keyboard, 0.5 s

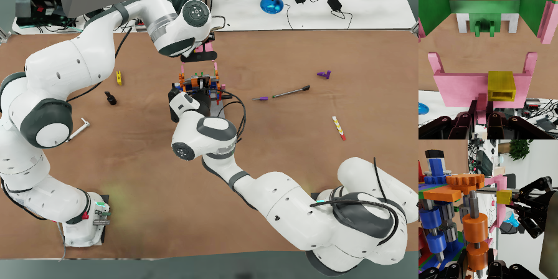R -11 812 570, 16 37 91, -3 -92 38, 30. L -52 802 748, -6 87 49, -99 0 -12, 13. Camera 1172, 0 92 39, 100 0 0

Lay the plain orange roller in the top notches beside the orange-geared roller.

R> a1 f6 x30 L> x13
